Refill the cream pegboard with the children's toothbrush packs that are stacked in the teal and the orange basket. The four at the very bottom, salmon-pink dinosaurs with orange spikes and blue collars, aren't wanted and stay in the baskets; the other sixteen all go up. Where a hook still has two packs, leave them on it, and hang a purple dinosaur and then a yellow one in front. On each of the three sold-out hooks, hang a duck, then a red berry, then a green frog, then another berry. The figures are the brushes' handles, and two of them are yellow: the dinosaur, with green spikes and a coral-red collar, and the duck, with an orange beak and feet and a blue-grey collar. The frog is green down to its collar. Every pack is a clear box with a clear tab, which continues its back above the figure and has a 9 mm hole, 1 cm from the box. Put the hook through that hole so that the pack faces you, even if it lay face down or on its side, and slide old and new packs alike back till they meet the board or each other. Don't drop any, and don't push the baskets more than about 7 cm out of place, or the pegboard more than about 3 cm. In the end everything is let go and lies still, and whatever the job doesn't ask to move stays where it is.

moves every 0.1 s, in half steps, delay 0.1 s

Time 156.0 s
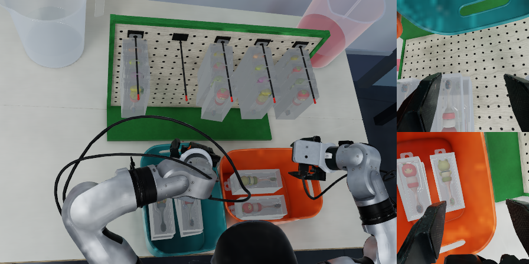C563 R599695329462589526506474596060e628664274 L540690328506578562402494517061e493652285

L463554419425460504500
L465552415429454508500
L467550415431450514500
L477534444455466510500e512488501
L490518471477484506500e508488499
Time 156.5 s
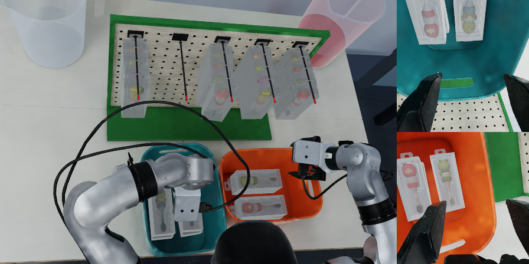C563 R599695329462589526506474596060e628664274 L532701312490598515401492489061e494652286

L495506492492494501500
L498504496
hold
hold
hold
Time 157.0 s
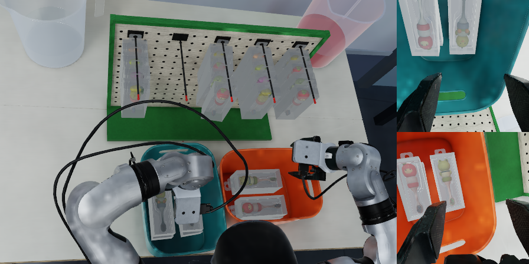C563 R599695329462589526506474596060e628664274 L531702310488599509402489485061e494651286

hold
hold
L498534500500504500500
L496568502500508500500
L494590501504508502500
L496592504506504502500
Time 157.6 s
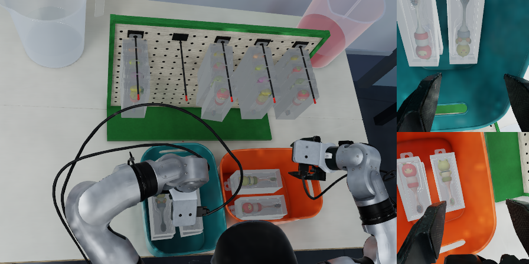C563 R599695329462589526506474596060e628664274 L531710309489599505401490487061e494654287

L498590504506502502500
L500590506
L498580506506502502500
L497570508506502500500
L497548508506502500500
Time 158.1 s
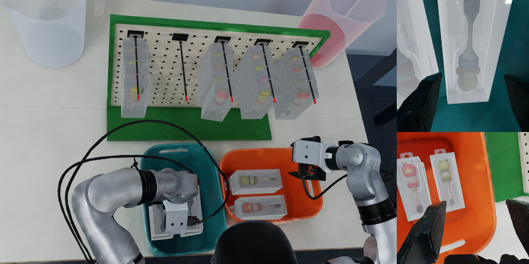C563 R599695329462589526506474596060e628664274 L531730308488599506401489487061e496663292

L500532506
L499514508504502500460
L500506504504502500460
L500500504504502500460
L500500502502502500460
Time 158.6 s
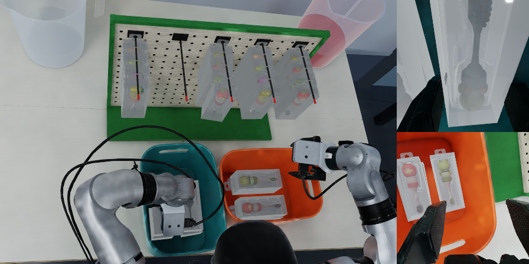C563 R599695329462589526506474596060e628664274 L531735309488599507401489487050e496667294

L500500502502502500460
hold
hold
hold
hold
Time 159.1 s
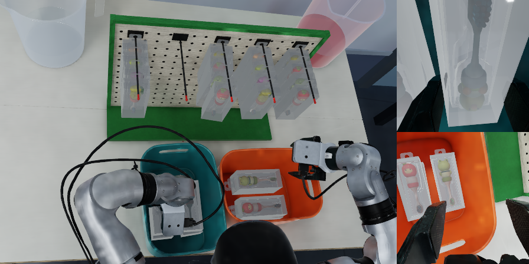C563 R599695329462589526506474596060e628664274 L531735309488599508401489487050e496666293

hold
L500452500
L500406500
L504370496
L509368491494502498490
